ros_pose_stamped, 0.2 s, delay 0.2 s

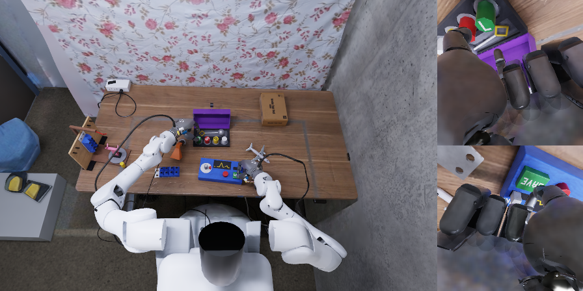R 380 -104 79, -8 30 -95, -95 27 17, 0, tips -48 -160 222, -51 -164 224, -21 -142 134, -1 -145 130, 17 -145 120. L 605 106 80, 1 -26 -97, 100 2 0, 43, tips -79 141 216, -79 195 217, -35 150 115, -16 152 116, 7 158 113. Camera -142 16 1306, 49 -2 -87, 0 -100 2
right_pose: {position: {x: 0.3805, y: -0.1042, z: 0.0788}, orientation: {x: -0.586, y: 0.795, z: 0.146, w: 0.057}}
right_gripper: {position: 0.0000}
right_thumb: {thumb_x: -0.0479, thumb_y: -0.1601, thumb_z: 0.2220}
right_index: {index_x: -0.0505, index_y: -0.1639, index_z: 0.2238}
right_middle: {middle_x: -0.0205, middle_y: -0.1416, middle_z: 0.1336}
right_ring: {ring_x: -0.0007, ring_y: -0.1448, ring_z: 0.1299}
right_little: {little_x: 0.0172, little_y: -0.1455, little_z: 0.1196}
left_pose: {position: {x: 0.6048, y: 0.1061, z: 0.0803}, orientation: {x: 0.696, y: 0.706, z: -0.089, w: 0.094}}
left_gripper: {position: 0.0427}
left_thumb: {thumb_x: -0.0792, thumb_y: 0.1414, thumb_z: 0.2164}
left_index: {index_x: -0.0795, index_y: 0.1953, index_z: 0.2171}
left_middle: {middle_x: -0.0354, middle_y: 0.1499, middle_z: 0.1150}
left_ring: {ring_x: -0.0156, ring_y: 0.1517, ring_z: 0.1159}
left_little: {little_x: 0.0074, little_y: 0.1577, little_z: 0.1135}

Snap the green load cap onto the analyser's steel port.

right_pose: {position: {x: 0.3805, y: -0.1043, z: 0.0787}, orientation: {x: -0.587, y: 0.794, z: 0.146, w: 0.058}}
right_thumb: {thumb_x: -0.0483, thumb_y: -0.1595, thumb_z: 0.2223}
right_index: {index_x: -0.0504, index_y: -0.1635, index_z: 0.2236}
right_middle: {middle_x: -0.0206, middle_y: -0.1417, middle_z: 0.1336}
right_little: {little_x: 0.0172, little_y: -0.1455, little_z: 0.1195}
left_pose: {position: {x: 0.6038, y: 0.1138, z: 0.0802}, orientation: {x: 0.699, y: 0.703, z: -0.090, w: 0.094}}
left_gripper: {position: 0.0453}
left_thumb: {thumb_x: -0.0790, thumb_y: 0.1418, thumb_z: 0.2163}
left_index: {index_x: -0.0793, index_y: 0.1949, index_z: 0.2170}
left_little: {little_x: 0.0073, little_y: 0.1577, little_z: 0.1134}
